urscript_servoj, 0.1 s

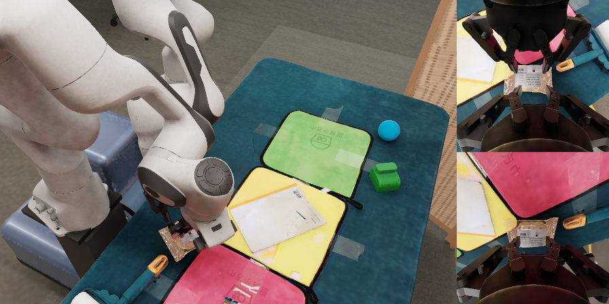R joints -83 12 84 -157 -1 141 -11, 312 -183 67, -31 18 -93, -49 -87 0, 59. L joints 74 -18 -133 -152 23 184 -102, 260 -164 69, 32 -19 -93, -48 -88 1, 55. Camera 653 -623 904, -34 61 -72, 87 48 0
servoj([-1.4446, 0.2113, 1.4735, -2.7434, -0.0180, 2.4524, -0.1875]) # right
rq_move(77) # right
servoj([1.2981, -0.3072, -2.3267, -2.6555, 0.4018, 3.2050, -1.7783]) # left
rq_move(89) # left

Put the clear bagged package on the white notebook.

servoj([-1.4709, 0.2082, 1.4971, -2.7501, -0.0172, 2.4529, -0.2016]) # right
rq_move(76) # right
servoj([1.2993, -0.3050, -2.3272, -2.6690, 0.4062, 3.1987, -1.7671]) # left
rq_move(88) # left
